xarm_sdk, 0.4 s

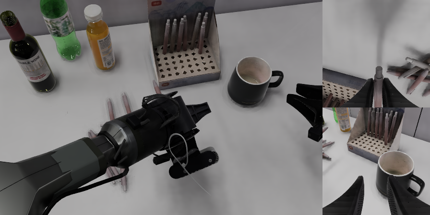R 306 -266 170, 74 57 -36, 61 -79 0, 25. L 302 -23 115, 42 -10 -90, -21 96 -21, 10. Camera 13 38 697, 49 -7 -87, -13 -99 0
right.set_servo_cartesian([305.7, -266.5, 170.3, -179.3, -69.2, 37.1])
right.set_gripper_position(216)
left.set_servo_cartesian([302.1, -23.1, 115.5, -167.1, 22.5, -162.8])
left.set_gripper_position(85)

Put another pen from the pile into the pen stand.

right.set_servo_cartesian([305.8, -266.6, 170.4, -179.2, -69.2, 37.1])
right.set_gripper_position(212)
left.set_servo_cartesian([358.2, -54.3, 141.9, -142.7, 9.3, -116.9])
left.set_gripper_position(0)
